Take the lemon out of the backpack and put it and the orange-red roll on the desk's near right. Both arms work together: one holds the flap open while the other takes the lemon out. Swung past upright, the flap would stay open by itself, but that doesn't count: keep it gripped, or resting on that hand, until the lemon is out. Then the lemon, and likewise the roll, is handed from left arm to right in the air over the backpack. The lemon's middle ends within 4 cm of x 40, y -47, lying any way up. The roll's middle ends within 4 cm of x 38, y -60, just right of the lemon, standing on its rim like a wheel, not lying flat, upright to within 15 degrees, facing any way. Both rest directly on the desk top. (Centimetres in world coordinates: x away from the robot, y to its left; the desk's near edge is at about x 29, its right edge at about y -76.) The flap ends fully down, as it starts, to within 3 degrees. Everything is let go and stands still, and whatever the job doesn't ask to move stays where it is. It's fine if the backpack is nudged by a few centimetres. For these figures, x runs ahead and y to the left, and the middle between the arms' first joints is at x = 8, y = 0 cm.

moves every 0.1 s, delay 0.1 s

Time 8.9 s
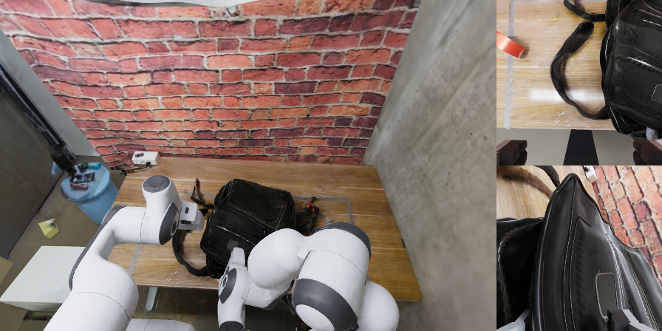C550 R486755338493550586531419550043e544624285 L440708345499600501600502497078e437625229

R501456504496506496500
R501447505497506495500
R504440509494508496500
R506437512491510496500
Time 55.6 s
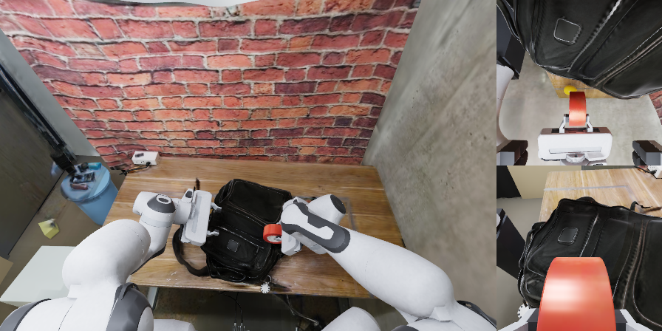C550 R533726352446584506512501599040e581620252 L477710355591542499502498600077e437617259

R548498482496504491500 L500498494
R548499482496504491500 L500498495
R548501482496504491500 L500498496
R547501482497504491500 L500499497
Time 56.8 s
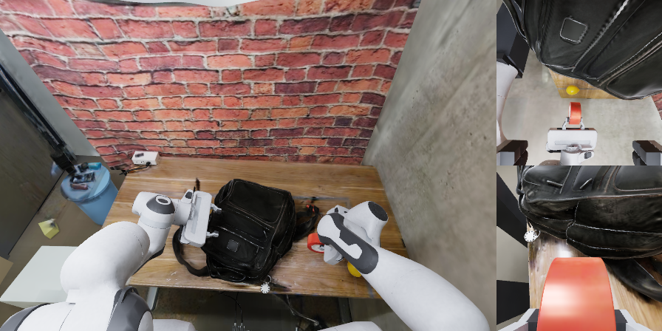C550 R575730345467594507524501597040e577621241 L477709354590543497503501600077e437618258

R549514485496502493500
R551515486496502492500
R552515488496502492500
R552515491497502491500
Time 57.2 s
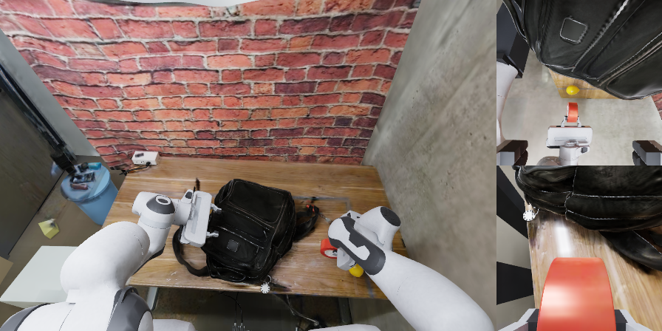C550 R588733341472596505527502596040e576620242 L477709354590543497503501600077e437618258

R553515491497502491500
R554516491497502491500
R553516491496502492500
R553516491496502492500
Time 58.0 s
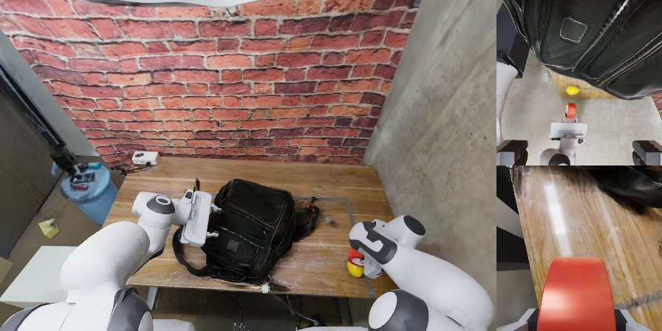C550 R617741337485599504533501595040e576619254 L477709354590543497503501600077e437618258

R550515493496501492500
R550517493496502492500
R550519493496502492500
R548520493496502493500
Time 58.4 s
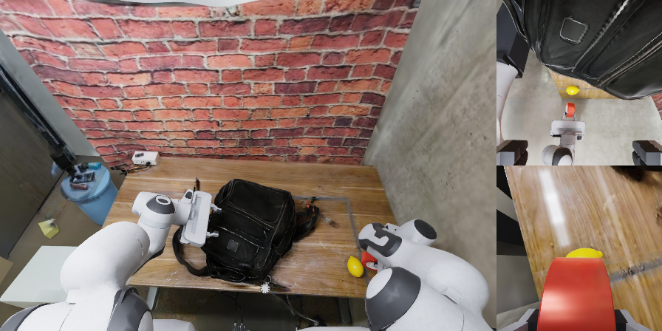C550 R631745334492600503534500594040e578619263 L477709354590543497503501600077e437618258

R545526494496502494500
R543531495497502495500
R541534495496502495500
R535542495496501496500
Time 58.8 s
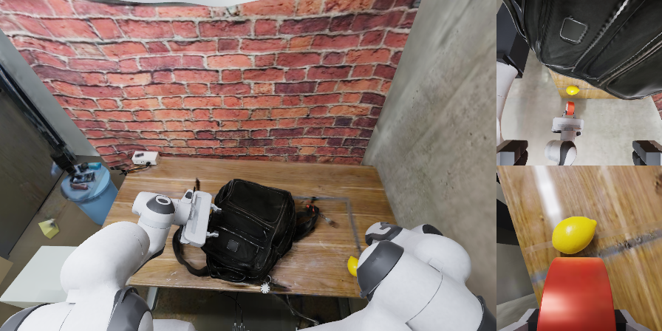C550 R643751333497600503537498593040e578621276 L477709354590543497503501600077e437618258

R528548496496500497500
R523551498496500498500
R516544498496500499500
R511535499
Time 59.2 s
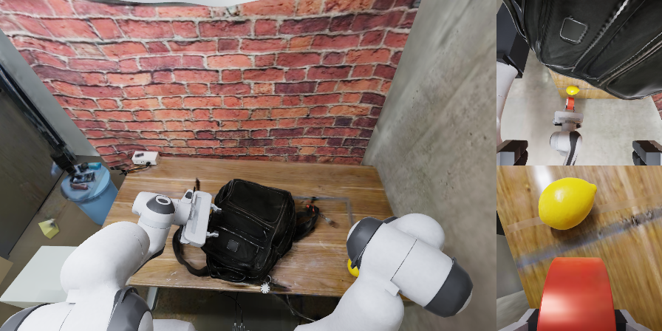C550 R650762332500600501537499593040e580627293 L477709354590543497503501600077e437618258

R507524500
R505517501
R504512501
R503510500
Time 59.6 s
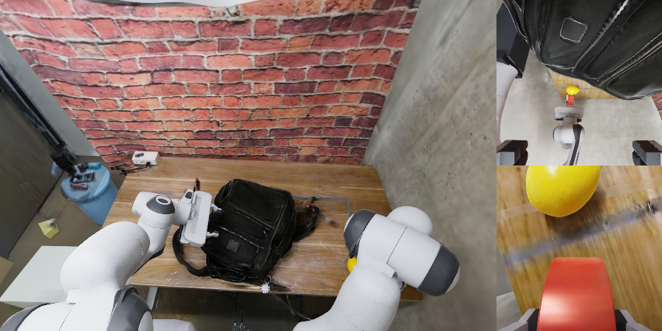C550 R652770332501600499536501593040e583632301 L477709354590543497503501600077e437618258

R503507500
R502505499
R502504499501501501538
R502503499501501501538
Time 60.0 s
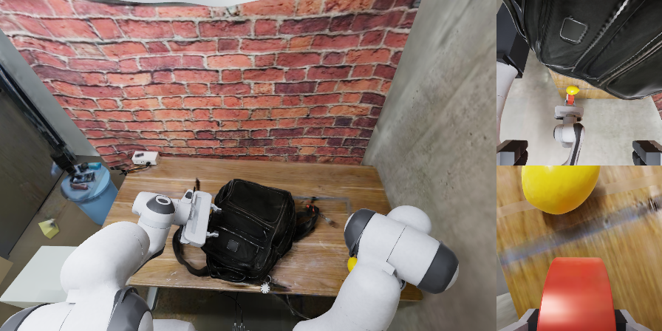C550 R652771332501600499536501593046e583633302 L477709354590543497503501600077e437618258

R501488499501501501526
R501473499500501501505
R500461500
R495462500
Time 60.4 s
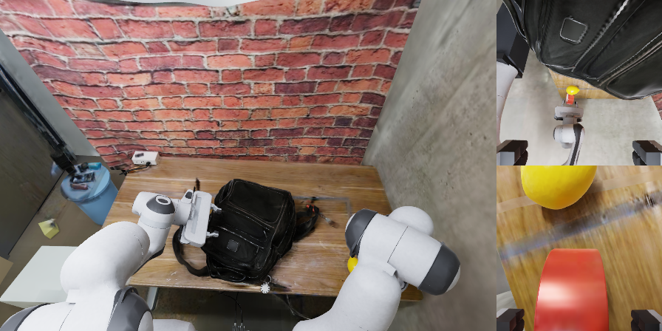C550 R654769331502600499536500593078e583632300 L477709354590543497503500600077e437618258

R490463500501501503500
R487467498501501503500
R486472495500501503500
R485476494499501504500
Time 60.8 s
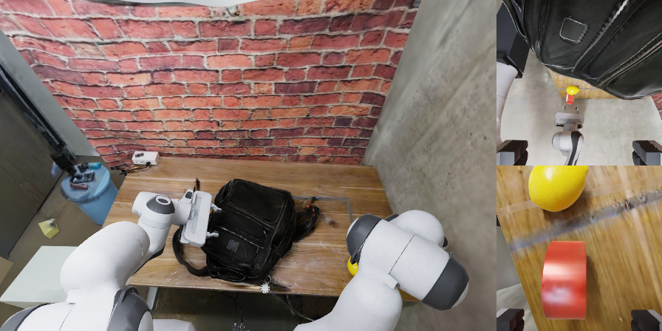C550 R656759333503600500536499593078e581628294 L477709354590543497503500600077e437618258

R485480494499501504500
R485483494499501504500
R486485494499501503500
R486486494499501503500
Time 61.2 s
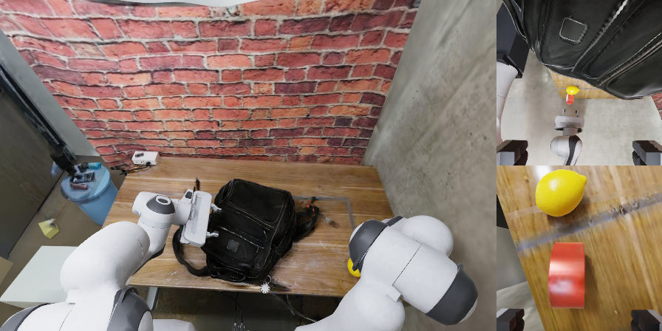C550 R656754333503600501536498593078e580625288 L477709354590543497503500600077e437618258

R486487494499501503500
R486487494499501504500
R486491493499501504500
R487493493499501504500
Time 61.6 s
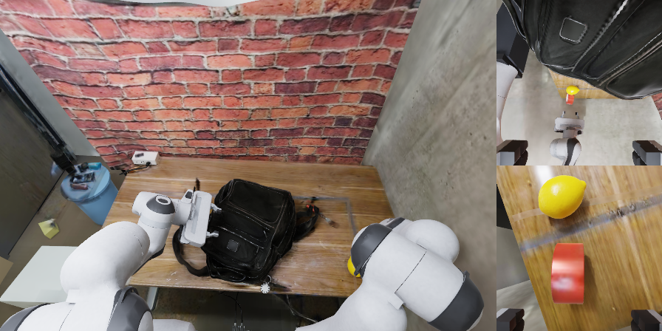C550 R656751333503600501536498593078e579624285 L477709354590543497503500600077e437618258

R487496493499501503500
R487497494498501503500
R487498494498501503500
R488498494498501503500
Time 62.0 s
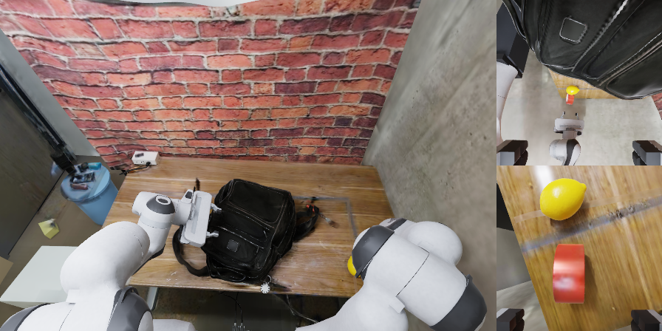C550 R655750333502600501536499593078e579623284 L477709354590543497503500600077e437618258

R490497495
R493497497
R496498498
hold
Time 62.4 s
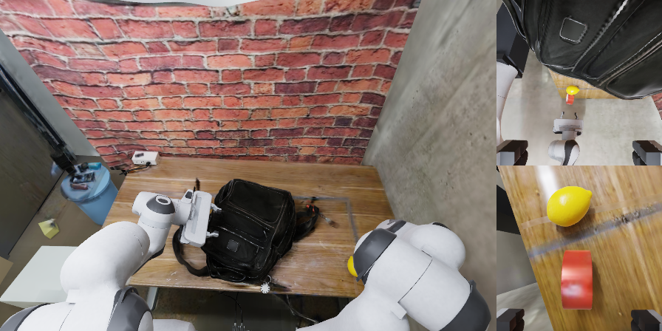C550 R652749332500600499537501593078e579622281 L477709354590543497503500600077e437618258

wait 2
R502501501
R502501501
R502501501
R502501501
R502501501
R502501501
R502501501
R502501501
R502501501
R502501501
R502501501
hold
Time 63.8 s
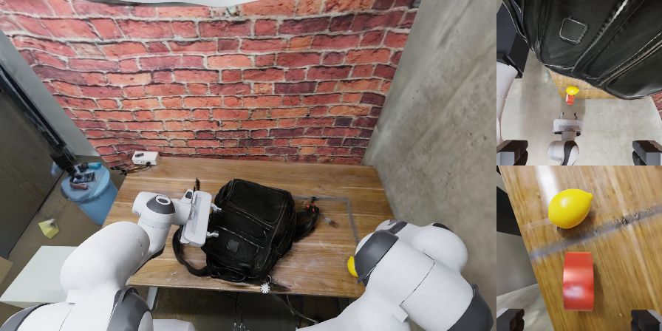C550 R652749331499600500537500593078e579622280 L477709354590543498503500600077e437618258

hold
hold
hold
hold
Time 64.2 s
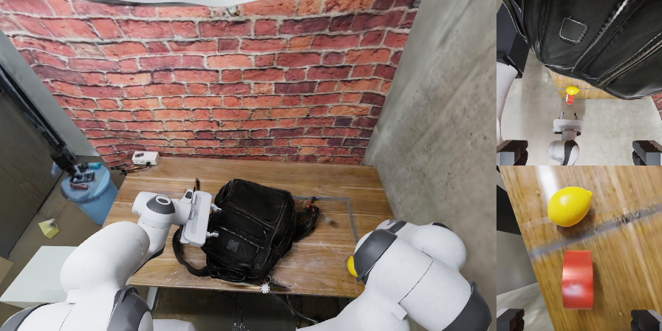C550 R653749331500600499537501593078e579622281 L477709354590543498503500600077e437618258

hold
hold
hold
hold
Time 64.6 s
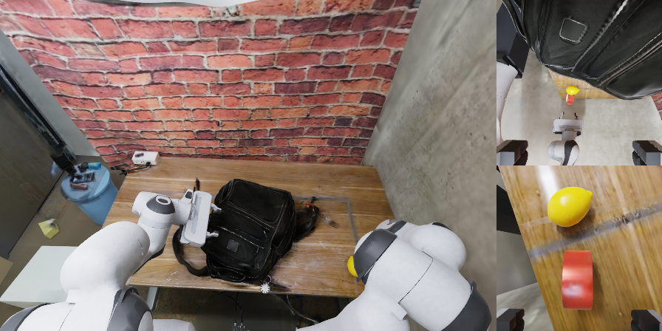C550 R652749332500600499537501593078e579622281 L477709354590543498503500600077e437618258

hold
hold
hold
hold
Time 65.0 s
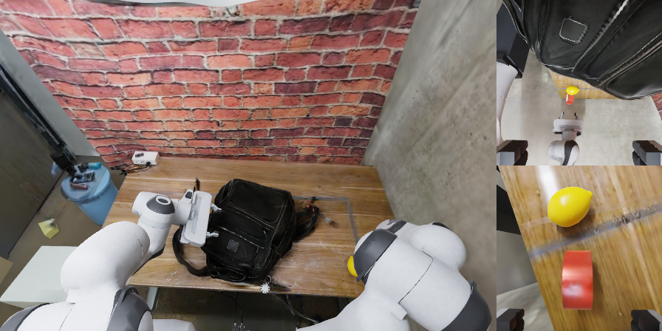C550 R652749332500600499537501593078e579622281 L477709354590543498503500600077e437618258

hold
hold
hold
hold
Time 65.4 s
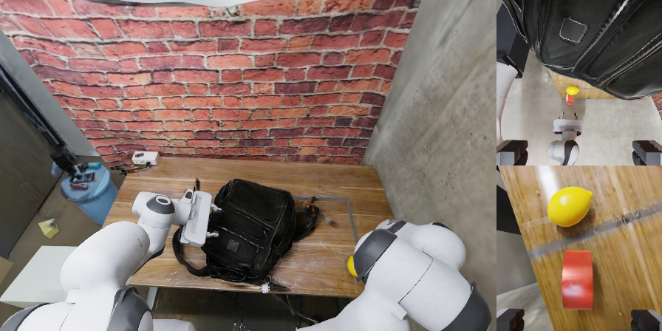C550 R652749332500600499537501593078e579622281 L477709354590543498503500600077e437618258

done
